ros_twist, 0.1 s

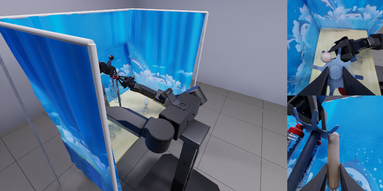R 725 -97 337, 58 56 59, 47 -82 32, 21. L 702 -44 406, 11 -77 -62, -99 -14 0, 25. Base. Camera -109 569 871, 53 -63 -56, -76 -65 0

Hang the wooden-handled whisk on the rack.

right_twist: {linear: {x: -0.012, y: 0.025, z: -0.008}, angular: {x: 0.19, y: 0.08, z: 0.05}}
right_gripper: {position: 0.000}
left_twist: {linear: {x: 0.000, y: 0.000, z: 0.000}, angular: {x: 0.00, y: 0.00, z: 0.00}}
left_gripper: {position: 0.020}
cmd_vel: {linear: {x: 0.000, y: 0.000}, angular: {z: 0.00}}
